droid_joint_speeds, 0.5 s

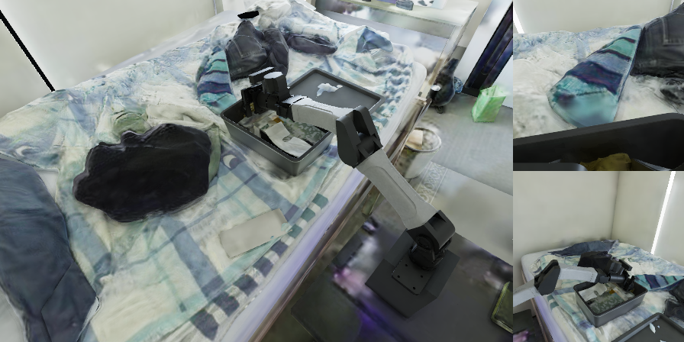R joints -7 159 142 0 -3 3, 731 -84 67, 95 -7 -31, -9 -99 -7, 74. Camera 70 500 722, 48 -43 -76, -70 -71 -4

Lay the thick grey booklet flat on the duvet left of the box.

[0.07, 0.00, 0.00, 0.00, 0.02, 0.01, 0.01]
